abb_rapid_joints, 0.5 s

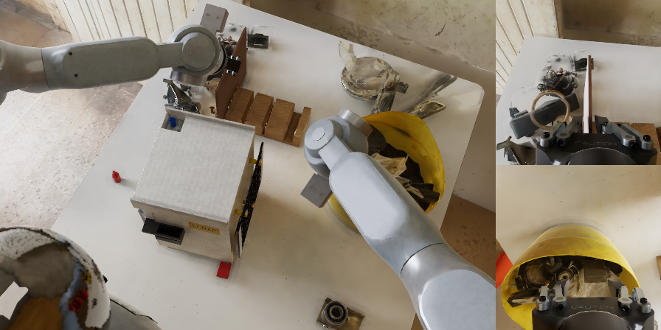R joints -114 -55 78 99 -9 14 -58, 572 -193 167, 40 -11 -91, 23 97 -1, 59. L joints -41 -56 74 -82 -146 22 -63, 695 169 166, 56 8 -83, 15 -99 0, 21. Camera 43 -229 1156, 40 22 -89, 47 -88 0
T_ROB_R: MoveAbsJ [-114.2,-54.6,77.6,99.3,-9.2,14.3,-57.6], vmax, fine, tool0;
T_ROB_R: g_MoveTo 59.0;
T_ROB_L: MoveAbsJ [-40.6,-56.0,73.6,-82.1,-145.8,22.1,-62.7], vmax, fine, tool0;
T_ROB_L: g_MoveTo 21.1;

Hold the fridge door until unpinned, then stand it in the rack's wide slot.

T_ROB_R: MoveAbsJ [-107.4,-53.3,81.0,101.9,-6.3,21.1,-59.4], vmax, fine, tool0;
T_ROB_R: g_MoveTo 56.1;
T_ROB_L: MoveAbsJ [-40.9,-55.8,73.5,-82.4,-145.9,22.2,-62.8], vmax, fine, tool0;
T_ROB_L: g_MoveTo 25.8;
